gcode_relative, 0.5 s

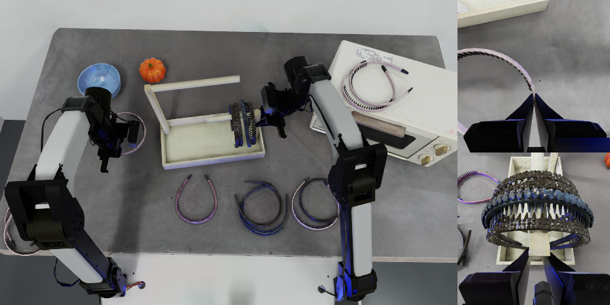R 438 -72 95, -10 64 -76, 99 14 -1, 15. L 347 324 74, -1 0 -100, -100 4 1, 2. Camera 4 0 929, 38 1 -93, 1 -100 -1

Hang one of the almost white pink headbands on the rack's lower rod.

T1 G91 G1 X0.0 Y0.0 Z0.0 A0.0 B0.0 C0.0 S0.0
T2 G91 G1 X0.1 Y-0.3 Z0.8 A0.0 B0.0 C0.0 S0.0
